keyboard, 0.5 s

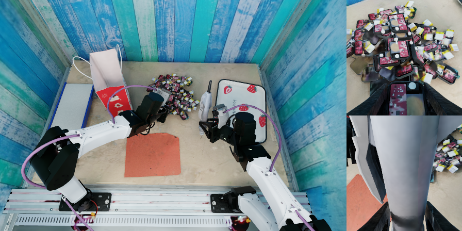R 137 674 331, -62 46 63, 78 31 54, 32. L -34 713 433, 34 62 71, 89 4 -46, 37. Camera 839, 1 88 47, 100 -2 0

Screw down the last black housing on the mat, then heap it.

R> d34 f6 w30 k11 e2 l10 x32 L> d20 r5 w58 i1 q5 l1 x2
